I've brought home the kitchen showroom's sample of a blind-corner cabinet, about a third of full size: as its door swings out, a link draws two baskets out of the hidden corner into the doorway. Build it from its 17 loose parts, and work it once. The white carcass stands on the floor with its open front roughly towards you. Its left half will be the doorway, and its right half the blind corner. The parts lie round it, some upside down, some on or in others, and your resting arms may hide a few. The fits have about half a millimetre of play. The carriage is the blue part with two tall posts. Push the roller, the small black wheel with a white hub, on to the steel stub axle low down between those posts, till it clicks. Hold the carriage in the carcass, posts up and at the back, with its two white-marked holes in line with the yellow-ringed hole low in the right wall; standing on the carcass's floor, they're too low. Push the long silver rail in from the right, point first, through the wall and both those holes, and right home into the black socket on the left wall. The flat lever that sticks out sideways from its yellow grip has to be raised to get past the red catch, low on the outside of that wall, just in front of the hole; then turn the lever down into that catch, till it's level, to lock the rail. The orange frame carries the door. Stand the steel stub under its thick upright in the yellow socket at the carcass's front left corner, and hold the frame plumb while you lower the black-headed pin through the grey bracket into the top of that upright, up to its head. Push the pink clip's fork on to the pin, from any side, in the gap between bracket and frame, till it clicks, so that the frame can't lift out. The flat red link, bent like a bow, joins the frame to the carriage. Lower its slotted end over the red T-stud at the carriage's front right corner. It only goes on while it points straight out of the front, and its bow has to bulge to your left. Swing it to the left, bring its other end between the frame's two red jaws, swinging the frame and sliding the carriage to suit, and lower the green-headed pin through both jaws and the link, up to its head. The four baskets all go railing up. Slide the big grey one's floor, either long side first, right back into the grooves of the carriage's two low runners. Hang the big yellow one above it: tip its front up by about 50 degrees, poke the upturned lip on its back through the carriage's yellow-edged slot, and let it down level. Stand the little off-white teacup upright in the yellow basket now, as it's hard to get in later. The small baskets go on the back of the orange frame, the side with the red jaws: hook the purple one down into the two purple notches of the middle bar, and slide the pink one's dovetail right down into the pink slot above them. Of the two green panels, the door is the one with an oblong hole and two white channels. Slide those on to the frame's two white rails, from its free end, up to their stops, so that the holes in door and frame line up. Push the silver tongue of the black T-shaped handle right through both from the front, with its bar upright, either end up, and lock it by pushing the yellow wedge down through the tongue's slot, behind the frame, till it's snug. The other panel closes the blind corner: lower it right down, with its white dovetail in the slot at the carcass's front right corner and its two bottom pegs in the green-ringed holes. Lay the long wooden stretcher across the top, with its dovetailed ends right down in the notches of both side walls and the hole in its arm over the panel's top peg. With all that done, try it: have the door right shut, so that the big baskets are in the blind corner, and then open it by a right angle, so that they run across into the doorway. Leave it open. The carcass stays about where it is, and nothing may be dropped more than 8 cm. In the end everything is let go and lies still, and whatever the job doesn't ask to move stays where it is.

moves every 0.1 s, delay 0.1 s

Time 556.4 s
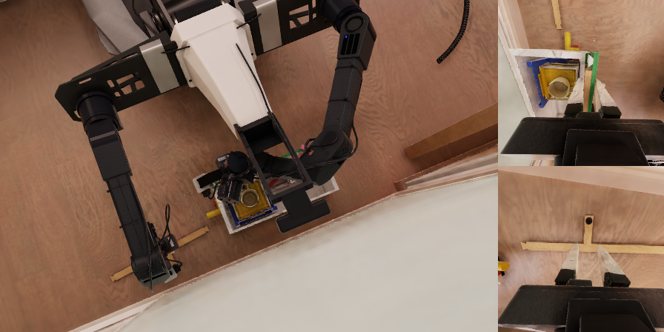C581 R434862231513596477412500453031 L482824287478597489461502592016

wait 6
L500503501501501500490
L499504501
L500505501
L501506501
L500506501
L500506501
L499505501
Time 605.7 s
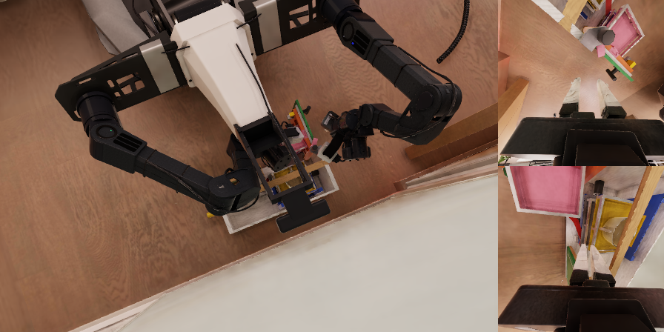C581 R522837302529592475541464416005 L561820322489599506416487553026

R503508503494506499500
R503507501493506499500
R504507502493506498500
R503507502493506499500
R501505502496504500500
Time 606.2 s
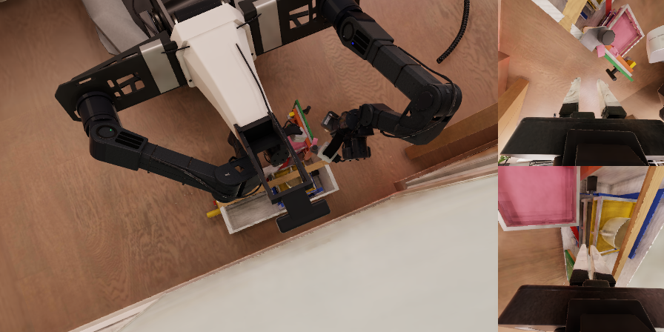C581 R524840301528588462532454417005 L561820322489599506416487553026

R500503503
hold
hold
hold
R500503499
R499505498
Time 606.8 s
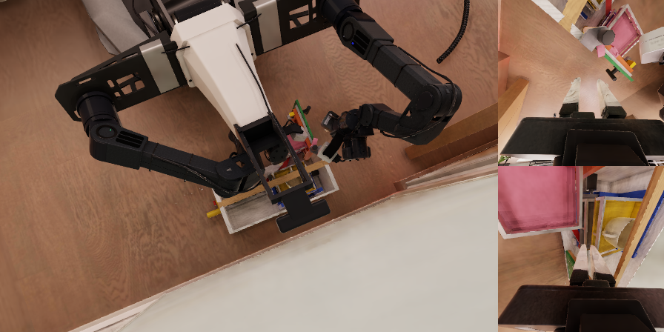C581 R524841302527587459530452417005 L561820322489599506416487553026

R498507498
R499508498499499499500
R498509497
R497509498
R498508498
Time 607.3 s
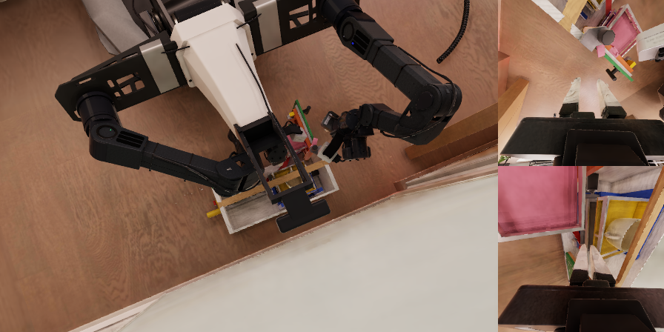C581 R524844302528587459530451418005 L561820322489599506416487553026

R499508498
R498508498
R498508498
R498508498
R498508498
